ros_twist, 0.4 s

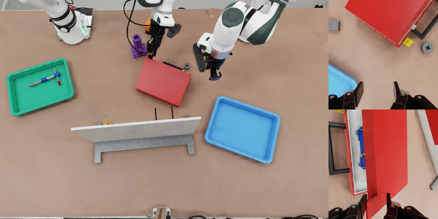R 243 -37 146, 50 -23 -84, 75 -36 55, 37. L 359 241 163, 1 -2 -100, -98 -20 0, 56. Camera 850 35 1043, -33 -1 -94, 0 100 -1

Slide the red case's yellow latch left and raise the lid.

right_twist: {linear: {x: 0.084, y: -0.039, z: 0.084}, angular: {x: 0.12, y: 0.22, z: 0.00}}
right_gripper: {position: 0.020}
left_twist: {linear: {x: 0.006, y: 0.009, z: 0.006}, angular: {x: 0.00, y: 0.01, z: -0.10}}
left_gripper: {position: 0.056}
